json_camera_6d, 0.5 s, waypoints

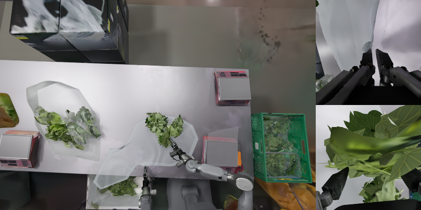R 102 322 1338, -55 -53 65, -19 -67 -72, 87. L -117 578 1374, -8 -64 76, 8 76 65, 10. Camera 1458, 0 -13 -99
{"right": {"position": [0.102, 0.322, 1.338], "rotation": [-0.816, 0.513, -0.267, -0.188, -0.673, -0.716], "gripper": 0.087}, "left": {"position": [-0.117, 0.578, 1.374], "rotation": [0.994, -0.113, 0.012, 0.078, 0.757, 0.648], "gripper": 0.010}}

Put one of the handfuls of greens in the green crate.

{"right": {"position": [0.088, 0.319, 1.342], "rotation": [-0.817, 0.512, -0.267, -0.187, -0.672, -0.716], "gripper": 0.088}, "left": {"position": [-0.117, 0.578, 1.374], "rotation": [0.994, -0.112, 0.013, 0.077, 0.758, 0.648], "gripper": 0.000}}
